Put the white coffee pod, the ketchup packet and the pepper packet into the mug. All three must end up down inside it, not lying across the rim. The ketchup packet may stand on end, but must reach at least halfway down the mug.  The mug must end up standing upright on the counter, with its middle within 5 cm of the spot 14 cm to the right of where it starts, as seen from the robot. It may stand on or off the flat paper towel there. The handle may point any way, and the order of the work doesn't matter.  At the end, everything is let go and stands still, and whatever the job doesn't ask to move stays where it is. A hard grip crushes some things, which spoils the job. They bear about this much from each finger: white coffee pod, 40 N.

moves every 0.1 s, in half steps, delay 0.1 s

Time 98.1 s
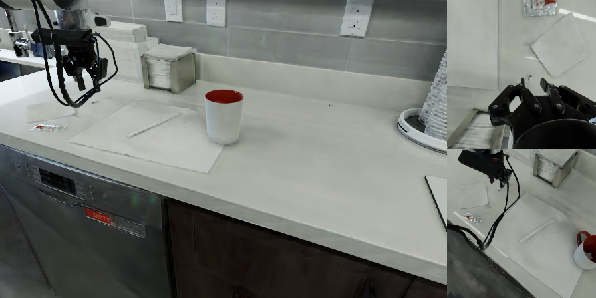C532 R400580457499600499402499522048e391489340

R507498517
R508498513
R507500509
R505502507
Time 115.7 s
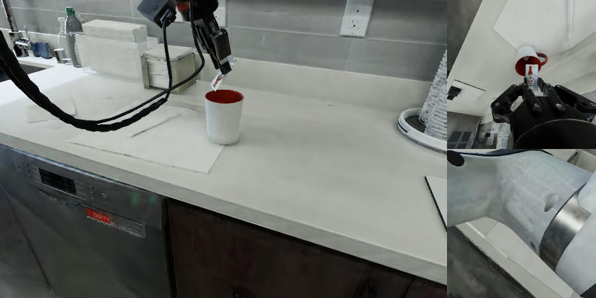C532 R500546407536592518458498591034e404459305

R513494496
R509498495
R503500494
R498502498
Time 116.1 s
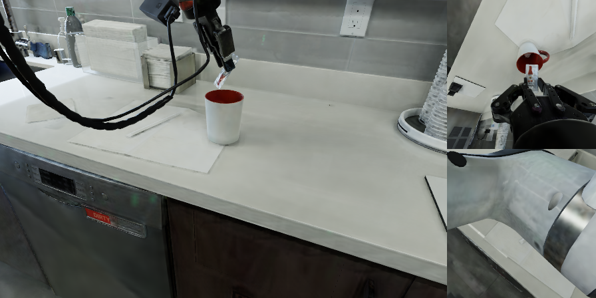C532 R502545407538591517457500590034e405459306

hold
hold
hold
hold
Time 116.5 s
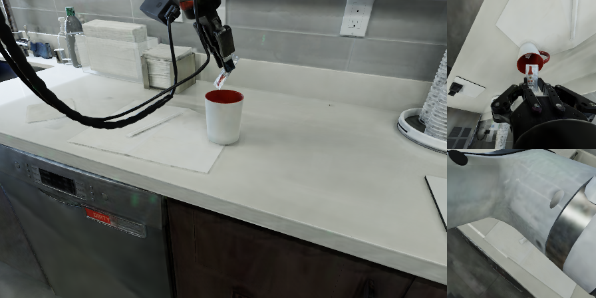C532 R502545407537591517457501590034e405459306

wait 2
R502526500
R504552501
R504580501
R504600503
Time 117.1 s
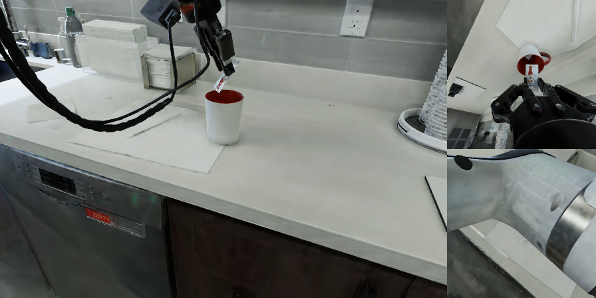C532 R502548406537592515457502590034e406460307

R502598502
R500590502
R500562500
R500540498505500497490
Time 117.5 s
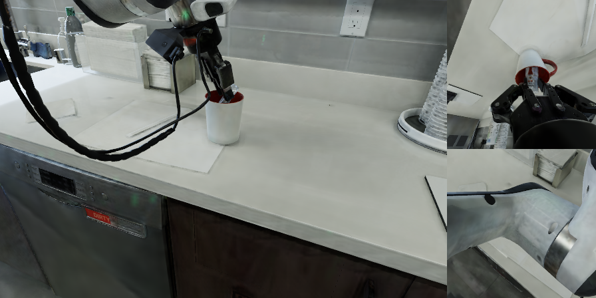C532 R502563407536592515457502590034e409464311

R500518498505500497514
R501504496505500497508
R501498494505500497508
R501498494
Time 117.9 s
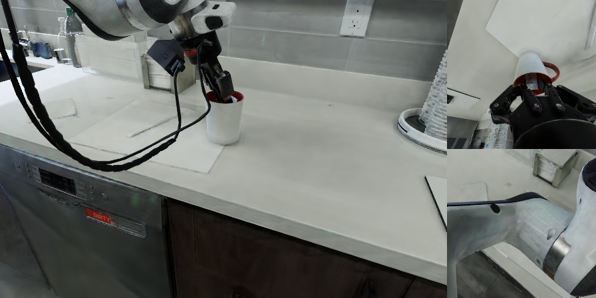C532 R502567408536592515457502590042e410465312

R499478494
R499458494
R497426491
R496396489
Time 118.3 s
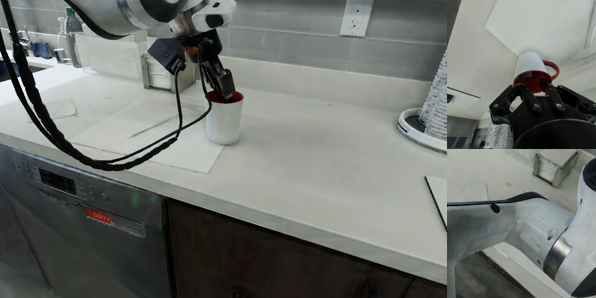C532 R503565408537591516457501590042e410465311

R485384465500500500517
R472384445500500502517
R463408434500498502514
R456434427497498504505
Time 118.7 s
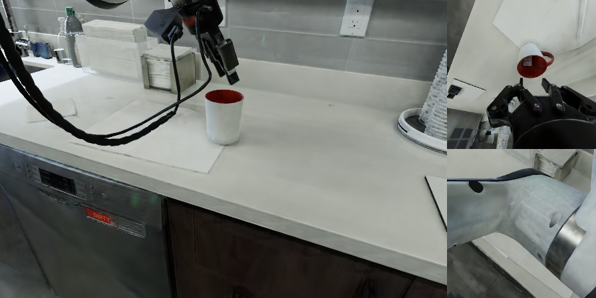C532 R504550406539590517459501591057e406460307

R461466439497496506500
R466488456497496506500
R474498472497494504500
R479502481499494504500
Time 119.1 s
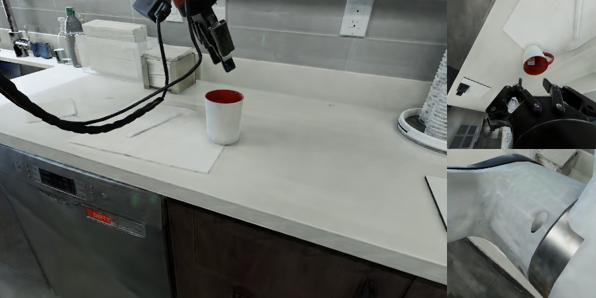C532 R501543400539590516460501591060e402455301

R482502485499496504500
R486498488
R487494490
R489494492
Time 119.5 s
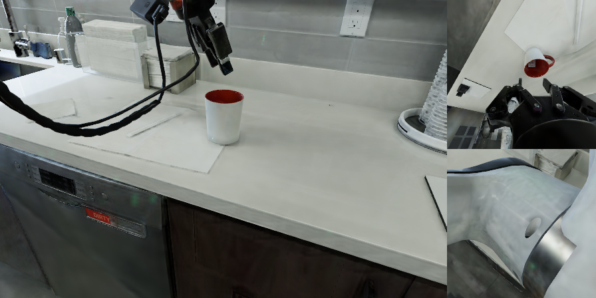C532 R500544398538591516459501591060e402455300

R493496495
hold
hold
R504502503
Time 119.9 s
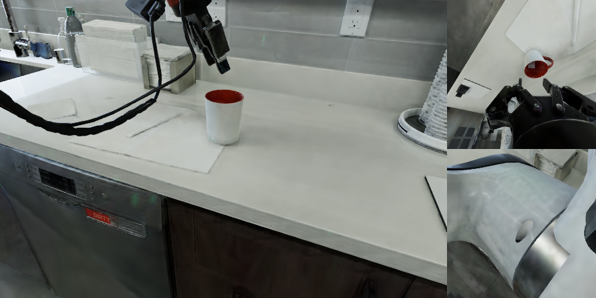C532 R498543397537591517458501591060e400454298

R503502505
R503502505
R503502507
R503502507
R503502507
R503502507
R503502507
R503502505
R503502505
R505502505
R505500505
R503500505
R504498503
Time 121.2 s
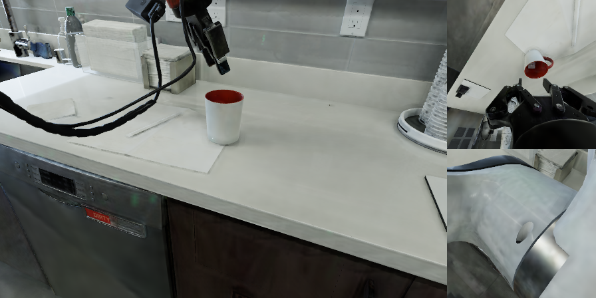C532 R498544397537591517458501591060e401454299

hold
hold
hold
hold
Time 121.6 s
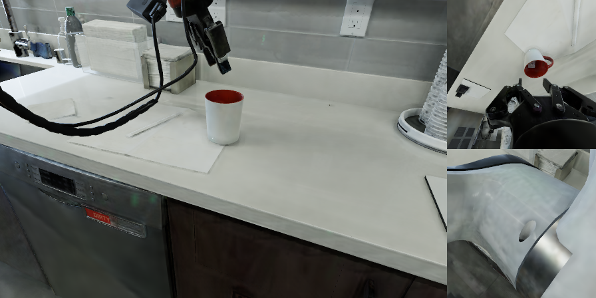C532 R499543398537591517458500591060e401454299

hold
hold
hold
hold
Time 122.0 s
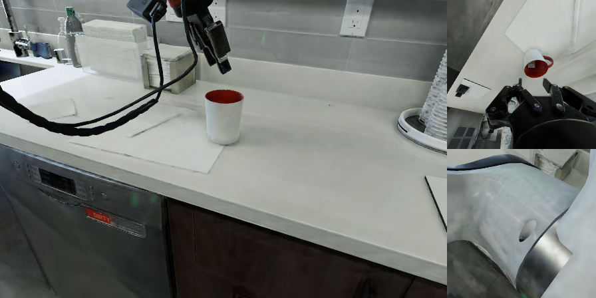C532 R499543398537591517458500591060e401454299

done
